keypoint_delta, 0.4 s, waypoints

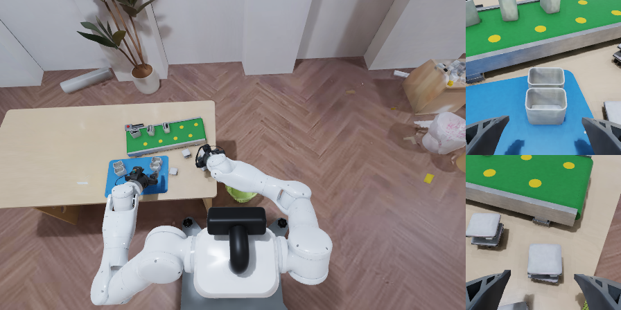R -137 1144 586, -35 71 62, 87 -1 50, 58. L -411 1148 499, 12 64 76, 99 -1 -15, 65. Camera 1227, -1 89 46, 100 1 0

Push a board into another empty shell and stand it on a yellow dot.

R485538525497501498504500503 L505544539506500498497499501
